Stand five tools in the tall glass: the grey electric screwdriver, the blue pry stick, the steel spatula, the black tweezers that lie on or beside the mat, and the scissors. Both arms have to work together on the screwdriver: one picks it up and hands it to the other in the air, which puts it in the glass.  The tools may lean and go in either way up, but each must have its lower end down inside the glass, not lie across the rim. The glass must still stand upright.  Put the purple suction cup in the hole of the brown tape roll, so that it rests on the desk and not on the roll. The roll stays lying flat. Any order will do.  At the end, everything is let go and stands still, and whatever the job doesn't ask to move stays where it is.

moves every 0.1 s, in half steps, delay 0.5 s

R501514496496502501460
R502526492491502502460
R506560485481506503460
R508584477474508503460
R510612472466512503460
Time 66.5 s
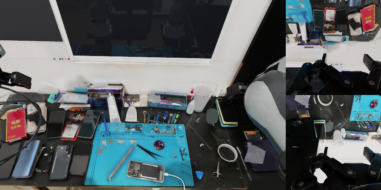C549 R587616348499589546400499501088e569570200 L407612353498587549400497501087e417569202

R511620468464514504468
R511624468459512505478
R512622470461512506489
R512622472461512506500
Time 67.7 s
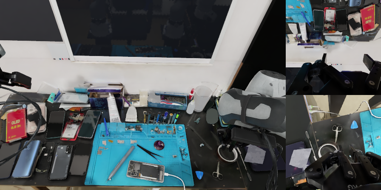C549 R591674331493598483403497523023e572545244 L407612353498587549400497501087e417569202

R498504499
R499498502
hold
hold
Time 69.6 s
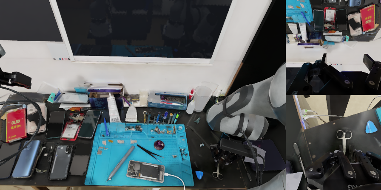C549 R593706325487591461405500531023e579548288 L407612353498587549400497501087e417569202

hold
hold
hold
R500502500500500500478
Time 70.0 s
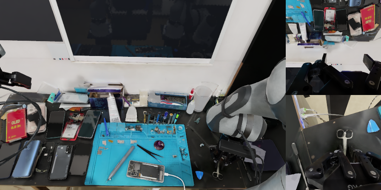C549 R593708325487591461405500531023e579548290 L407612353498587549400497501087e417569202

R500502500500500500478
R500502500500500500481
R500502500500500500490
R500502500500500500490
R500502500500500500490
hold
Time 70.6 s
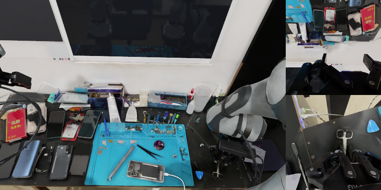C549 R593708325487591461405500531015e579548290 L407612353498587549400497501087e417569202

hold
R496490501500492500490
R489478501500484500490
R465478505500454500490
R446486506498428499490
R455506506499448498490
R482514503501476498490
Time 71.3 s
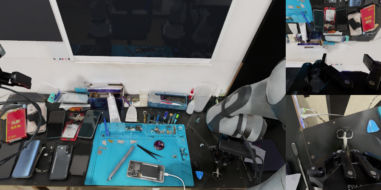C549 R593708325487591461405499530010e579548290 L407612353498587549400497501087e417569202

R510512501500492500490
R504506499
R498500501500500500514
R499498502500500500512
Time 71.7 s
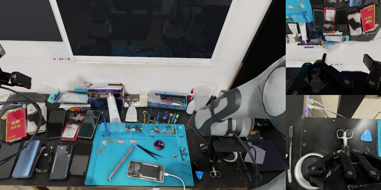C549 R586705326500591459400499498010e575547287 L407612353498587549400497501087e417569202

R502498501500500500512
hold
hold
hold
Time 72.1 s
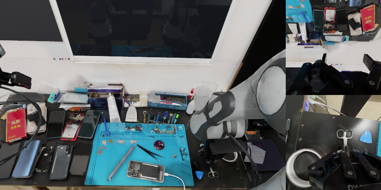C549 R584707327505591459401500488010e574548290 L407612353498587549400497501087e417569202

hold
hold
R499494504488500499500
R497490510476500498500
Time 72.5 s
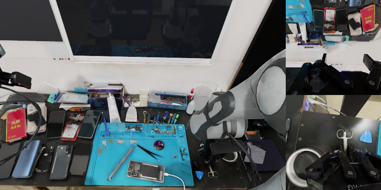C549 R584707327505591459401500488023e574548291 L407612353498587549400497501087e417569202

R494494523456498494500
R491502526446498493500
R491504525454498494500
R496502522470500496500
R498498506488500499500
R498504501
R496510499
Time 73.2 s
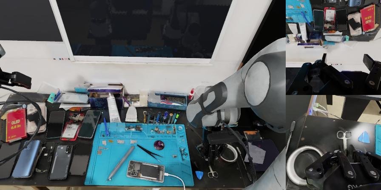C549 R584705328508580440401500486023e573552299 L407612353498587549400497501087e417569202

R498508499
R498506501500500500478
R498506501500500500478
R498506499500500500481
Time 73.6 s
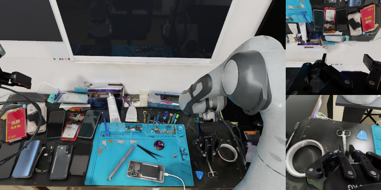C549 R583706331510567426401499486023e572562313 L407612353498587549400497501087e417569202

R498504499500500500492
hold
hold
hold
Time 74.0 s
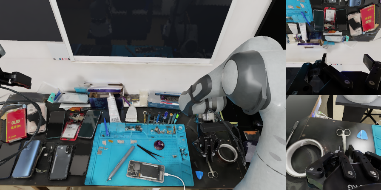C549 R583706331510567426401499485014e572562314 L407612353498587549400497501087e417569202

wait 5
R499476504
R500448506502502501496
R501414542516506500500
R503402571529508500500
R503402588535508499500
R500500500500500500500
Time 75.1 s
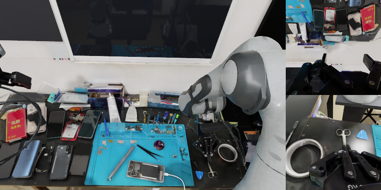C549 R583707331511567426401499485005e572562314 L407612353498587549400497501087e417569202

R500500500500500500500
R502510507
R504462530510500501500
R501478490
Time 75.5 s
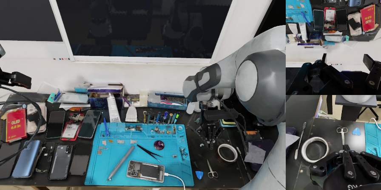C549 R583690343508577437401502489001e573554302 L407612353498587549400497501087e417569202

R501512496
R500504500
R501492502
R501496498
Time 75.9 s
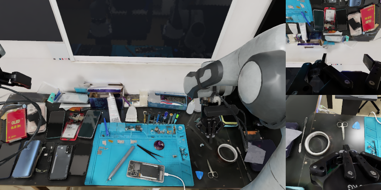C549 R583688346508579440401503490001e573553300 L407612353498587549400497501087e417569202

hold
hold
hold
hold
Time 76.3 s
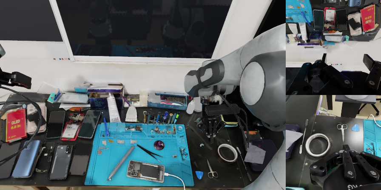C549 R583688345508579439401502490001e573552299 L407612353498587549400497501087e417569202

hold
R500510485494500498522
R498520470490498499522
R498542439477494500519
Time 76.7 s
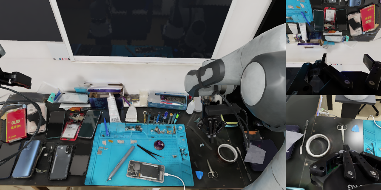C549 R583687345508579439401502490001e573552299 L407612353498587549400497501087e417569202

R497556420469490500509
R500548434473492499500
R500532463484494500500
R501504488
R501496496
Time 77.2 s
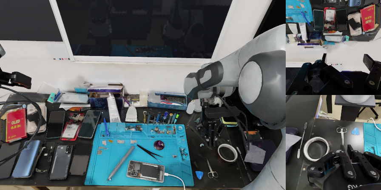C549 R583689342508576436401502489014e573553300 L407612353498587549400497501087e417569202

hold
hold
hold
hold
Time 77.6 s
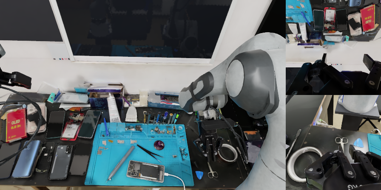C549 R583699329511564424401499484023e572559309 L407612353498587549400497501087e417569202

R501504502
R501510502501500498500
R501514502
R501518504
R500516506502500499500
R501514504
R499514502
R499516502
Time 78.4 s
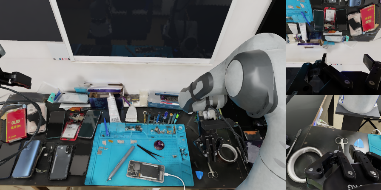C549 R583700328512563423401499484023e572559310 L407612353498587549400497501087e417569202

R501516504
R501514502
R501512502
R502514501
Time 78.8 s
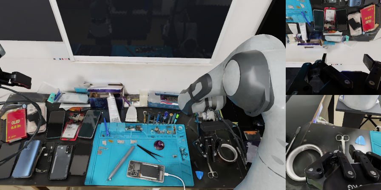C549 R583703329512564424401500484023e572561312 L407612353498587549400497501087e417569202

R501516502
R501514502
R501514502
R500500500
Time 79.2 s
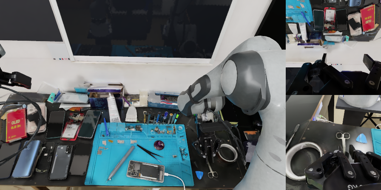C549 R583705329512564424401500484023e572562314 L407612353498587549400497501087e417569202

R500500500
hold
hold
hold
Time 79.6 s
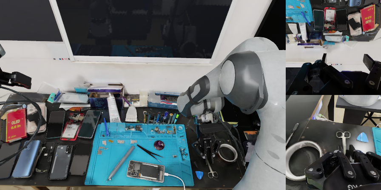C549 R583707329512564424401500484023e572563315 L407612353498587549400497501087e417569202

R500502500500500500478
R500504500500500500478
R500502500500500500481
R500502500500500500491
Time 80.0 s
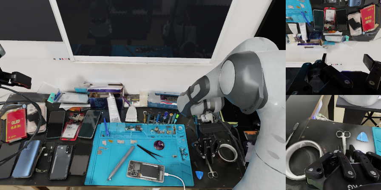C549 R583707330512564424401500484023e572563315 L407612353498587549400497501087e417569202

R500502500500500500493
R500502500500500500493
R500502500500500500493
hold
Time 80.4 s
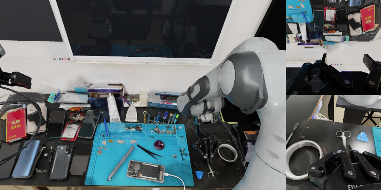C549 R583707330512564424401500484008e572563315 L407612353498587549400497501087e417569202

R501474502
R500446506502500501493
R501410542516504500493
R502400575531508500493
R502402590537510502493
R502410590535510501493
R501412594535510501493
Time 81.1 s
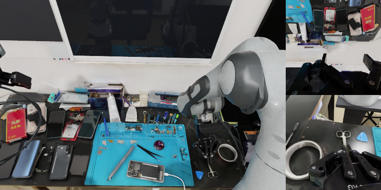C549 R583705330512564424401500484007e572561313 L407612353498587549400497501087e417569202

R501410594537510502493
R504408592537510502493
R504410592537510502493
R502420598537510502493
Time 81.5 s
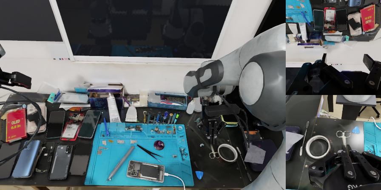C549 R584686346509580440401503489007e572552298 L407612353498587549400497501087e417569202

R501428602539510502493
R501454610543512503493
R503468617545512502493
R505490611543512501493
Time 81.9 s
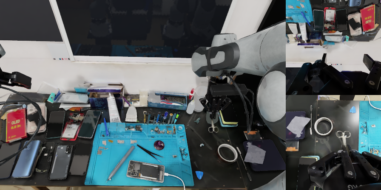C549 R585667368505593464400505498007e573547287 L407612353498587549400497501087e417569202

R503500602539510500494
R502502569527506501494
R502498540516504500494
R498494514506502502494
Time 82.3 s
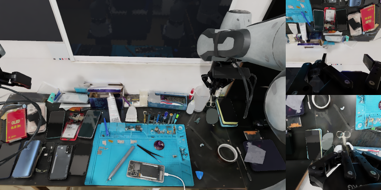C549 R585655388502599490400503506007e573546283 L407612353498587549400497501087e417569202

R499494504
R499498498
R499496498
R499496498
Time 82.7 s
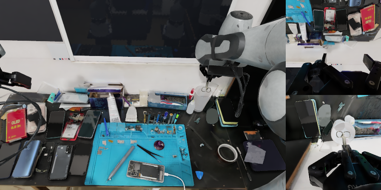C549 R586654410503598519401500514007e573547287 L407612353498587549400497501087e417569202

R499496498
R499496498
R501496498
hold
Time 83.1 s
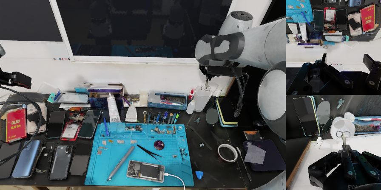C549 R586654411502598520401499514007e573547287 L407612353498587549400497501087e417569202

hold
hold
R498520501
R495542503
R495576505
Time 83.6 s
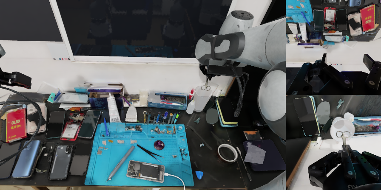C549 R586654411502598520401499514007e573547288 L407612353498587549400497501087e417569202

R496592505
R499588504
R499576504
R499556504
R499544504
R499526504
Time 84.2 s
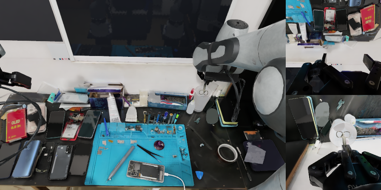C549 R585662411502598520401499514007e573548291 L407612353498587549400497501087e417569202

R499518502
R500508500500500500514
R498504499500500500508
R499500502500500500507
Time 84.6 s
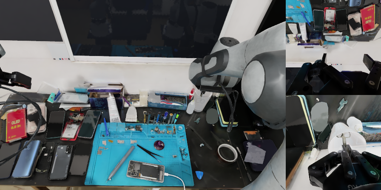C549 R585679411502598520401499514007e574552300 L407612353498587549400497501087e417569202

hold
hold
hold
hold
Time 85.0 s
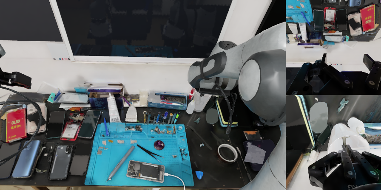C549 R585682411502598520401499514012e574554302 L407612353498587549400497501087e417569202

hold
R499486502
R499470502
R493436494
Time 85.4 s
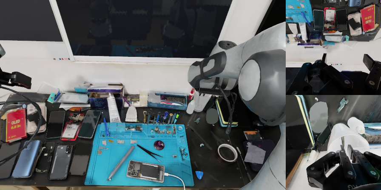C549 R585682411502598520401499514014e574554302 L407612353498587549400497501087e417569202

R487416488502500501500
R451436468506496500514
R418470451508492500514
R388500438511490499511
R386498438513488499500
R388498434513488499500
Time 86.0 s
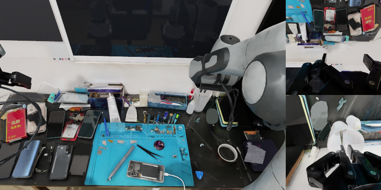C549 R585676411502598520401499514014e573552299 L407612353498587549400497501087e417569202

R388500434513490499500
R387500436513490499500
R387498436514490502500
R387500436514488502500
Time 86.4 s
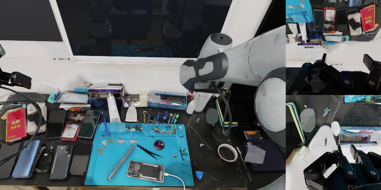C549 R569667403500597525400498509029e571546286 L407612353498587549400497501087e417569202

R387500436513488499500
R387508442513490499500
R390512449512490501500
R391528458512490501500
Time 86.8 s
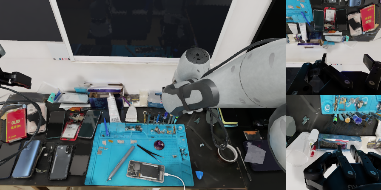C549 R541667389497594534400498499029e567544274 L407612353498587549400497501087e417569202

R394536469512490501500
R433524488508494500500
R434530492508494500500
R450524493506494500500
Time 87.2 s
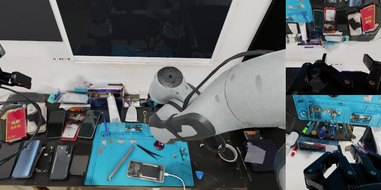C549 R519667377494591541400498490029e565543268 L407612353498587549400497501087e417569202

R421540487508494500500
R405554492510490501500
R378572489514488502500
R388576498514490502500
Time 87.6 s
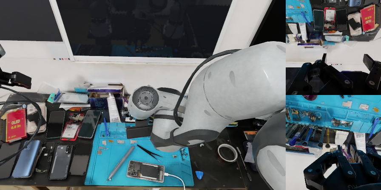C549 R499673370490587548401498483029e561545277 L407612353498587549400497501087e417569202

R401574500510490501500
R440562500506494502500
R475556501
R503530503
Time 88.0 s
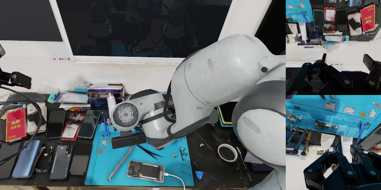C549 R481682367487584552403500476029e558550291 L407612353498587549400497501087e417569202

R500508500
R496496499
hold
R503502497
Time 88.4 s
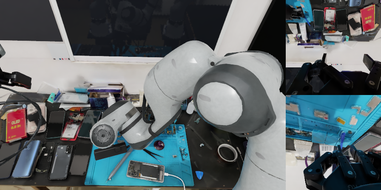C549 R464697366484581556404500472029e550561308 L407612353498587549400497501087e417569202

hold
hold
hold
hold
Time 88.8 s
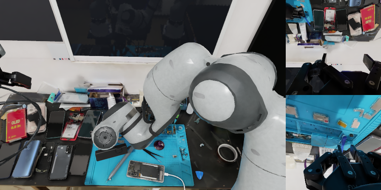C549 R464699367483581556404500471029e549563311 L407612353498587549400497501087e417569202

hold
hold
R502508501
R502516499501498498500
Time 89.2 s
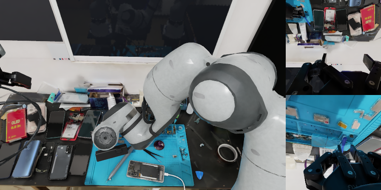C549 R465700366483581556404500471029e549563311 L407612353498587549400497501087e417569202

R501522498
R499522498
R498514501
R498512501
R498508501500500500472
R498506501500500500472
R498502501500500500476
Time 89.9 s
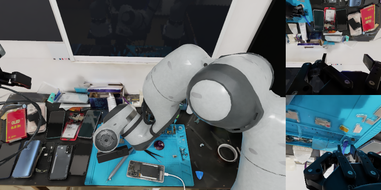C549 R465702366483581556404501470029e549564312 L407612353498587549400497501087e417569202

R498502501500500500486
R498502499500500500489
R498502499500500500489
R500502500500500500489
